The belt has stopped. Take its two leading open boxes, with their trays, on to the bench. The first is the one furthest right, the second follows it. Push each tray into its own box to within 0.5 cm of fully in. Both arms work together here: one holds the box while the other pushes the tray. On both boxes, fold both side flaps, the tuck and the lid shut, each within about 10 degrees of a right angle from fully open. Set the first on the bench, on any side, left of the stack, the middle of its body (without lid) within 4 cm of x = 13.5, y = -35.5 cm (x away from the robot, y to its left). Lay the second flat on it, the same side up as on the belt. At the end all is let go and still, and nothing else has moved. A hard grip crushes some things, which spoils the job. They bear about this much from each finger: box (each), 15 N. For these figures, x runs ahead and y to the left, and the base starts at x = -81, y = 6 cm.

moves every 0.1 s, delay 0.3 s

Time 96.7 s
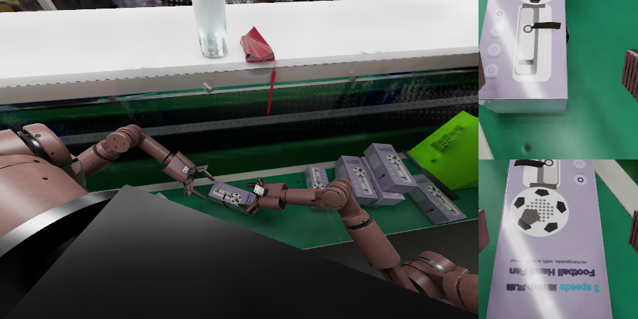C552 R500647316433566533537491593080e597615243 L470644320566571475464501407080e363606308 E520553

R496499500 L493501502
hold
hold
hold
R501503499
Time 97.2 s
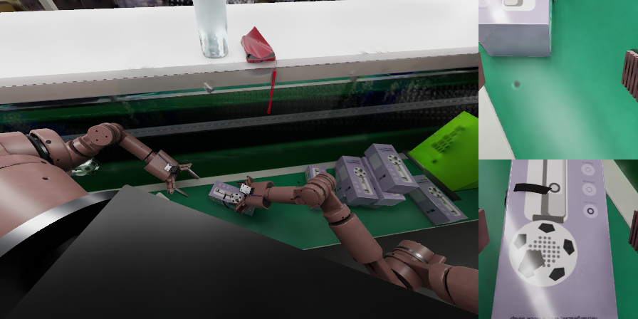C552 R492649318440572535535485592080e587611247 L453645323565572476465500406080e351596301 E520553

R502507498
R501508498
R500509499
R500506500
R501504503
R502504506
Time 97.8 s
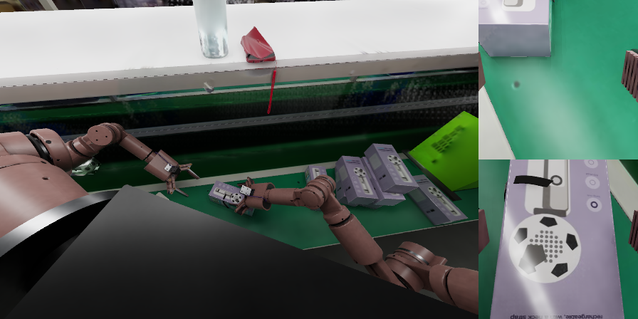C552 R492651318440571535536484592080e587612246 L453645323565572476465500406080e351596301 E520553

R503505507
R502507504498500500500
R500509501496500501500
R500506500497500501500
R500506499496500502500
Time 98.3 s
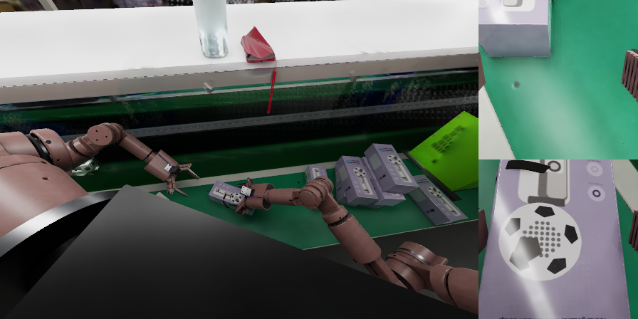C552 R492654319440572534535485593080e588612246 L453645322565572476465500406080e351596301 E520553

R499508499494500503500
R500509500493501502500
R500505500496500501500
R500505500499500501500
R500508500498500501500
